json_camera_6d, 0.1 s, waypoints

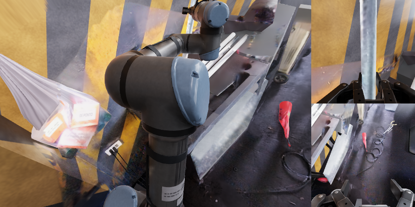R 499 61 240, 46 19 87, 84 24 -49, 88. L 181 -451 776, -5 -53 85, 100 3 8, 31. Camera 736, -24 -61 -76
{"right": {"position": [0.499, 0.061, 0.240], "rotation": [0.302, -0.952, 0.054, 0.837, 0.237, -0.493], "gripper": 0.088}, "left": {"position": [0.181, -0.451, 0.776], "rotation": [0.070, -0.847, -0.527, 0.996, 0.030, 0.084], "gripper": 0.031}}

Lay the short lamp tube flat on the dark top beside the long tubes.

{"right": {"position": [0.499, 0.061, 0.240], "rotation": [0.302, -0.952, 0.054, 0.837, 0.237, -0.493], "gripper": 0.088}, "left": {"position": [0.189, -0.437, 0.768], "rotation": [0.119, -0.860, -0.497, 0.993, 0.090, 0.082], "gripper": 0.000}}
